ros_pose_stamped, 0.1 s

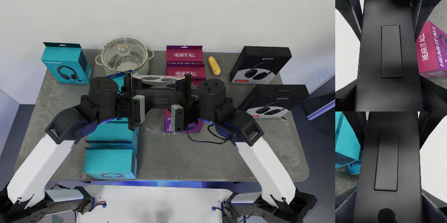R 301 -16 419, 55 67 -50, 65 3 76, 62. L 298 41 421, 58 -65 -49, -66 -1 -75, 62. Camera -9 -2 945, 44 -2 -90, 3 -100 4
right_pose: {position: {x: 0.3007, y: -0.0163, z: 0.4194}, orientation: {x: 0.488, y: 0.717, z: 0.496, w: 0.046}}
right_gripper: {position: 0.0621}
left_pose: {position: {x: 0.2983, y: 0.0414, z: 0.4208}, orientation: {x: -0.505, y: 0.701, z: -0.501, w: 0.052}}
left_gripper: {position: 0.0619}

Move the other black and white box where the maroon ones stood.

right_pose: {position: {x: 0.3006, y: -0.0161, z: 0.4190}, orientation: {x: 0.489, y: 0.717, z: 0.496, w: 0.045}}
right_gripper: {position: 0.0217}
left_pose: {position: {x: 0.2979, y: 0.0415, z: 0.4183}, orientation: {x: -0.507, y: 0.701, z: -0.498, w: 0.053}}
left_gripper: {position: 0.0873}
